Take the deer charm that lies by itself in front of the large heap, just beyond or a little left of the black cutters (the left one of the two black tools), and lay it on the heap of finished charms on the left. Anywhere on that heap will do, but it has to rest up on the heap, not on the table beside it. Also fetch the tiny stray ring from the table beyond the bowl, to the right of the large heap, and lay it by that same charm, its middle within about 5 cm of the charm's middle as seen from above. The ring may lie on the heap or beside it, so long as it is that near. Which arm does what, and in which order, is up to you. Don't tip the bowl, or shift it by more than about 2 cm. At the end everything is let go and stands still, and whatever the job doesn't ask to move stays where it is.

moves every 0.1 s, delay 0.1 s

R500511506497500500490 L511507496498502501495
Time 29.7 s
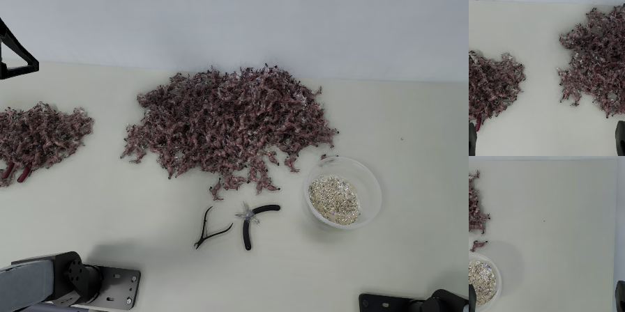C567 R592566295503589546600500494098 L416565313503588548600500493098

R500522511494500500490 L522513492496505501495
R501540520490500501478 L539523485492508503487
R501552528487500500483 L547527480492508504490
R503560532486500500472 L552529476491508505484
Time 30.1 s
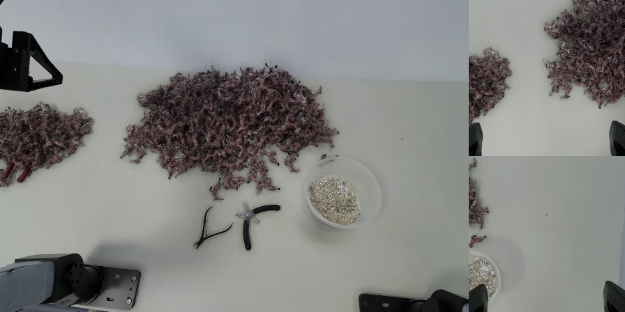C567 R591577299500593536600502496073 L428573310507592539598500480085

R503562534486501499481 L551530475491506505489
R504564532486501499471 L551531476491505505483
R504565530486501498480 L552534477491505505489
R503565525486501498474 L551539480490504506484
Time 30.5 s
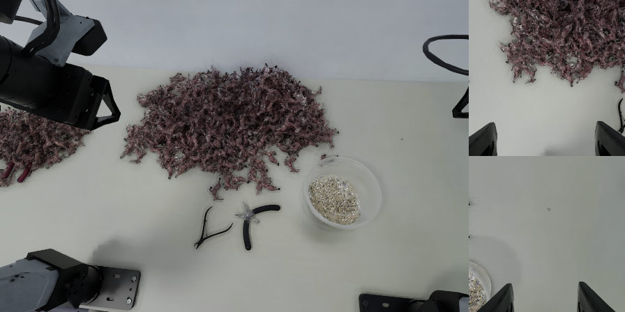C567 R591598308498598518600502497036 L449583301509596527594501465064

R503564521486501498484 L551544482489504507489
R502558515487501498492 L549549484489505507483
R502554511488501498500 L547552484489506506489
R501545506492501498500 L542555486489506505490
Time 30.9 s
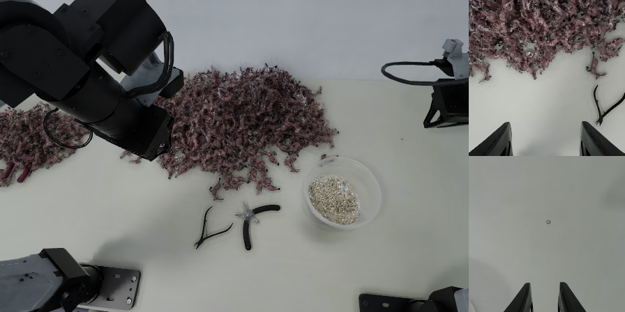C567 R592618314498600503600502497020 L467598295505599513588502453043

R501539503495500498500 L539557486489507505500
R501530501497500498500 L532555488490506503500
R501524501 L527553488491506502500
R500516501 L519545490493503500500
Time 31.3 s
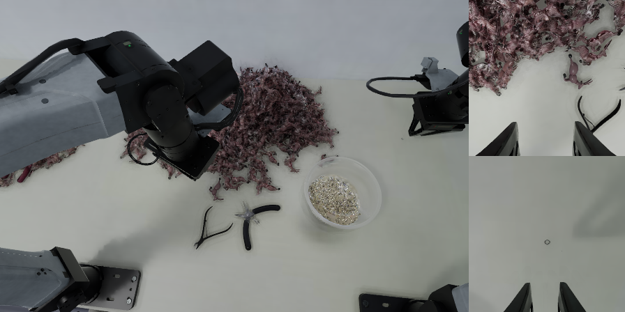C567 R592627316499600501600501497020 L478615292500600504584502445039

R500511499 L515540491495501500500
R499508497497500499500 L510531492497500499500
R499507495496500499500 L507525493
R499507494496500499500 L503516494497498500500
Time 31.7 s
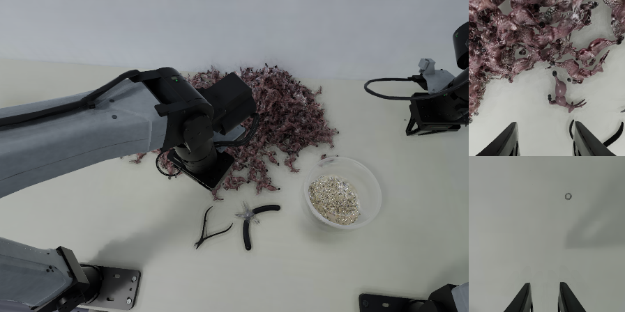C567 R592628317499600503600501497020 L482625291500600503582501443039

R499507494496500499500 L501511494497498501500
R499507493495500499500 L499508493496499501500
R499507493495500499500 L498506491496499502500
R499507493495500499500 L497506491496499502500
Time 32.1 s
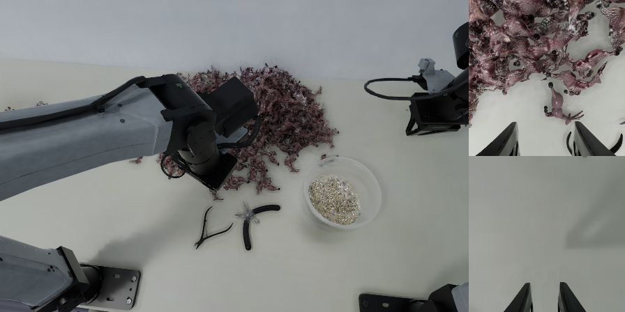C567 R592628317499600503600501497020 L483626292502600504583501444039

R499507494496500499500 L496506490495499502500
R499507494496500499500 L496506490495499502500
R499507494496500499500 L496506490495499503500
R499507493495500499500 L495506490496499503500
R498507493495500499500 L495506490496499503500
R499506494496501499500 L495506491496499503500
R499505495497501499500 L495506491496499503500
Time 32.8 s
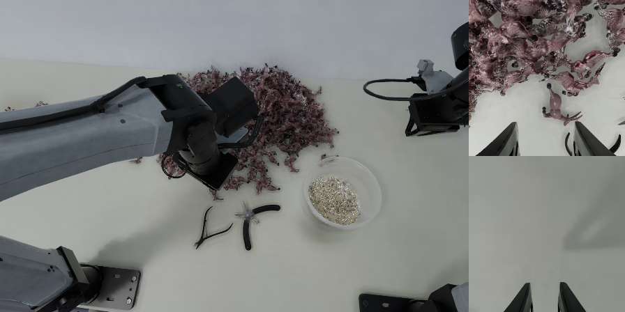C567 R592629317499600502600501497020 L483626292502600504583500444039

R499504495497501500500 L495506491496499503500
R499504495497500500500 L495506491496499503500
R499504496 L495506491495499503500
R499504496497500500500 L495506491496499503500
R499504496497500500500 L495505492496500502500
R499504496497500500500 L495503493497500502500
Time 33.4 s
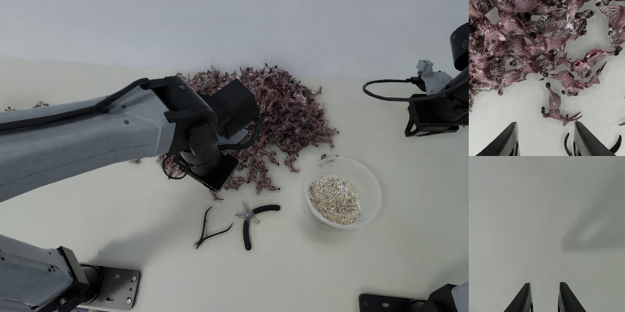C567 R592629317499600502600501497020 L483627291501600503583500444039

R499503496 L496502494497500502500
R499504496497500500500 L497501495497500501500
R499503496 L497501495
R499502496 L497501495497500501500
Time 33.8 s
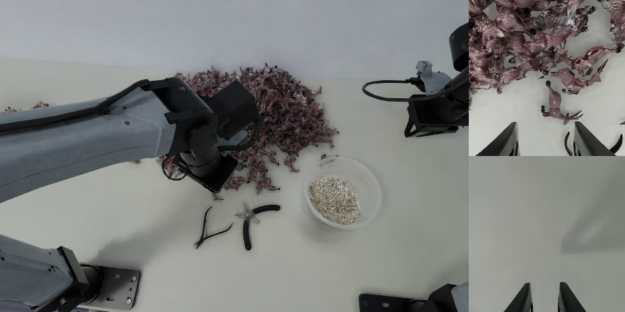C567 R592630316499600501600501497020 L483628291501600502583500444039

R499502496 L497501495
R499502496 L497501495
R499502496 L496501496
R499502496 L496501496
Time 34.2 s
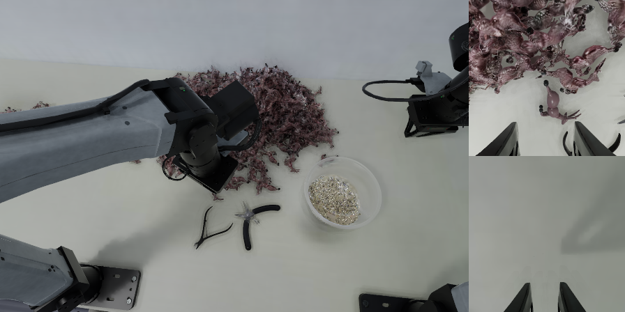C567 R592630316499600501600501497020 L483628291502600501583499444039

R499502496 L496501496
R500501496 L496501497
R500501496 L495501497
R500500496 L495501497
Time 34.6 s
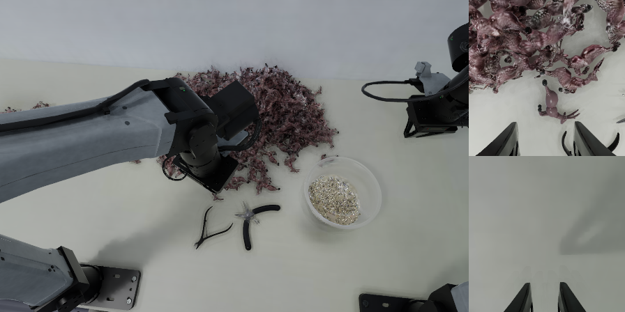C567 R592630316499600501600501497020 L483628290502600501583499444039

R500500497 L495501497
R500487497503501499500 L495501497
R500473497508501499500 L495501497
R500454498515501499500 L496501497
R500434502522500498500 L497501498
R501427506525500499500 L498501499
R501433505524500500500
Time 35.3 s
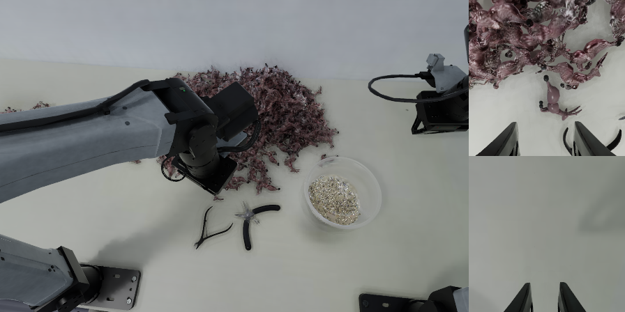C567 R592615316502598517600498497020 L482628290501600500583499444039

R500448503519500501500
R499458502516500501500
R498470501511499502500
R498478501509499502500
